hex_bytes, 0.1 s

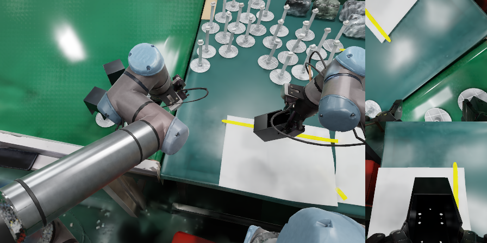R 298 717 426, -24 97 5, 20 0 98, 63. L -78 696 516, 7 95 32, -80 24 -55, 87. Camera 880, -3 85 53, 100 4 0

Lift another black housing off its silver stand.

800800800800800800BAC7A78D57FB7D87948C900F
